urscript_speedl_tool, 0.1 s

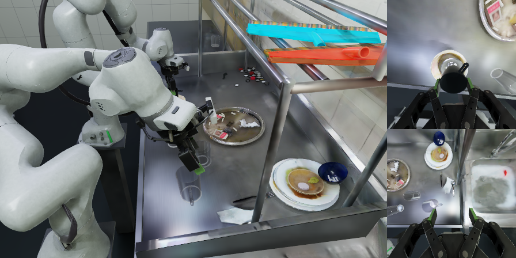R 18 493 505, 48 88 8, 15 0 -99, 87. L -117 717 1283, 11 99 0, 32 -4 -95, 72. Camera 850, 0 61 79, 100 -1 0

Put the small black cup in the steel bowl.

speedl(in_tool([0.000, 0.000, 0.000, 0.00, 0.00, 0.00]), a=5) # right
rq_move(1) # right
speedl(in_tool([0.002, -0.002, 0.068, 0.03, 0.00, 0.03]), a=5) # left
rq_move(161) # left
